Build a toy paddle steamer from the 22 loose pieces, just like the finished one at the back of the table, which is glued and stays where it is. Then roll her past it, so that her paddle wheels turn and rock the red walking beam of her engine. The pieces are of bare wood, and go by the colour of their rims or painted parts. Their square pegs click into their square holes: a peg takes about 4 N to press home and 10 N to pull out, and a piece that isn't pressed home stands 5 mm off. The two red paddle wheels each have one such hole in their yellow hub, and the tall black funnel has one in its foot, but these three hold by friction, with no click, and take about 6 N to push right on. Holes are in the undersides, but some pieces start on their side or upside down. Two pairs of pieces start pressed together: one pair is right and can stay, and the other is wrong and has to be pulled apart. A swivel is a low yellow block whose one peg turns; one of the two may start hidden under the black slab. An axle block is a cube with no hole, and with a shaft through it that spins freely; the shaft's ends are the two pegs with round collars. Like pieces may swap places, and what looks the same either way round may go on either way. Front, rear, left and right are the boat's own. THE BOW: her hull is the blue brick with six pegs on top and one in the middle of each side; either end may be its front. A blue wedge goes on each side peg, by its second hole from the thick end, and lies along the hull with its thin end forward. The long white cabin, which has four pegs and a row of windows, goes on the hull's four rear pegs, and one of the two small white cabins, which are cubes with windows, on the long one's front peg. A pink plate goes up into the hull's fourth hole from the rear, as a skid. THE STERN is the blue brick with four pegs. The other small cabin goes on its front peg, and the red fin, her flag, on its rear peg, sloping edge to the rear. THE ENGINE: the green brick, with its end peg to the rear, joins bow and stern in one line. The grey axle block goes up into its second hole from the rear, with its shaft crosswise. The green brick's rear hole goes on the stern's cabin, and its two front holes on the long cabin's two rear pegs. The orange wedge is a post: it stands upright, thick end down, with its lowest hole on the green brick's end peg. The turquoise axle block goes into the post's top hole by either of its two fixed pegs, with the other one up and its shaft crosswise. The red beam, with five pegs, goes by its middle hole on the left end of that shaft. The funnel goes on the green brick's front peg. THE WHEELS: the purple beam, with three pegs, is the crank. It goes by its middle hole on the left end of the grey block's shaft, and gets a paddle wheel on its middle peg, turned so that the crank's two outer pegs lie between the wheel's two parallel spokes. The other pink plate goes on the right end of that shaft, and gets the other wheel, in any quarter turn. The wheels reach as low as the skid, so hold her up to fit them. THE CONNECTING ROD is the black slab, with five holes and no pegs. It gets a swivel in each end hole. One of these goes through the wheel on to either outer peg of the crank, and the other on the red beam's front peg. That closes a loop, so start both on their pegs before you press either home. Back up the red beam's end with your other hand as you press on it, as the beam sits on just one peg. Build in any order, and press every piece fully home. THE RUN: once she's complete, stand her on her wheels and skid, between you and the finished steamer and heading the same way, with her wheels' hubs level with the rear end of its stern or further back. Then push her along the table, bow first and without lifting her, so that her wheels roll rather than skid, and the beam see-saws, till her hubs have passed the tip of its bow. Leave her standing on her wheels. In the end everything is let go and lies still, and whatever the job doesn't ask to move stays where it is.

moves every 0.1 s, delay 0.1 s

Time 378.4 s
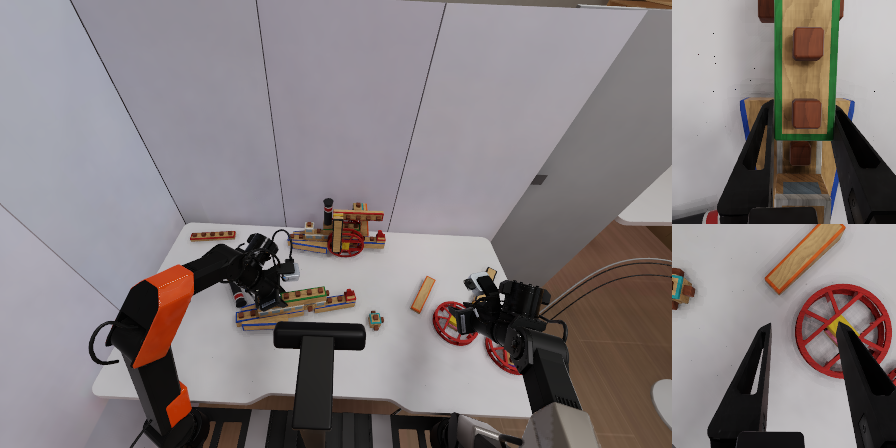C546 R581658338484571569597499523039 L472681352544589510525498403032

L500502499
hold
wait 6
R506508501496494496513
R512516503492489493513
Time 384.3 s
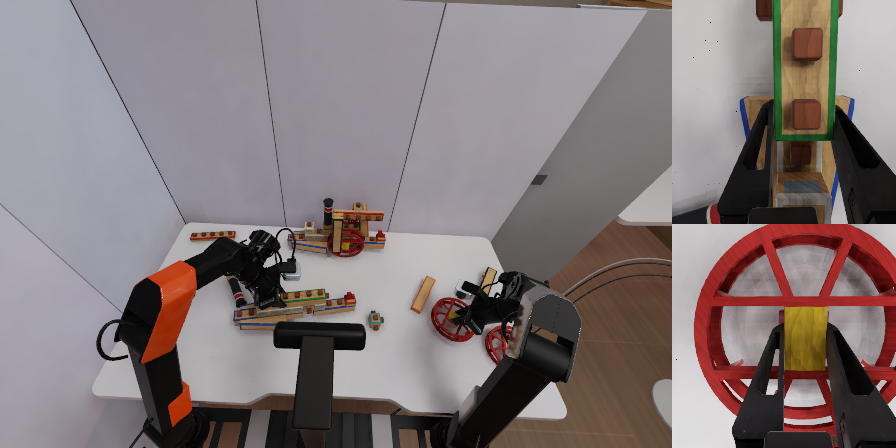C546 R590691347454585525560509579023 L472678349542591501514495401032

R468485505498502509490 L505481507507512495490
R466486505497503511490 L504482506506512495490
R464487504496502512490 L505483506506512494490
R464488504495502511490 L505484506507512494490
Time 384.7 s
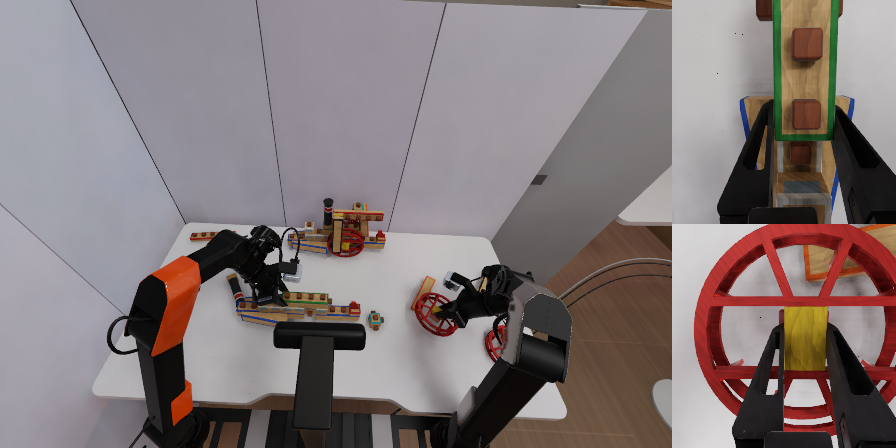C546 R578687349444580523562521576023 L473676350544590497498498400032

R464488505494501511490 L504484506507513493490
R466488505495501510490 L504483505507512493490
R466489505493501510490 L504483506507512493490
R465489505492500511490 L504483505508513493490
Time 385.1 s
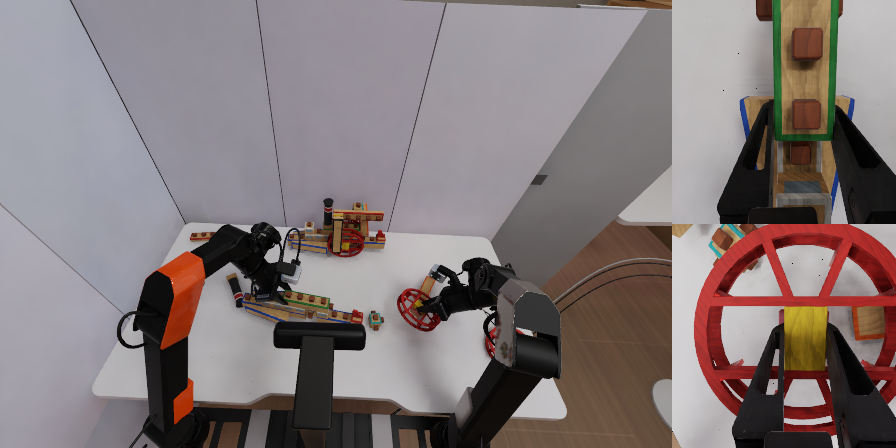C546 R563683350433572517560539570023 L474675350548587491477502403032

R468490505493500510490 L505484505507511493490
R468491505492500510490 L504484505507511493490
R465490506490500510490 L505483504508513492490
R470491506492499509490 L504484504508511492490
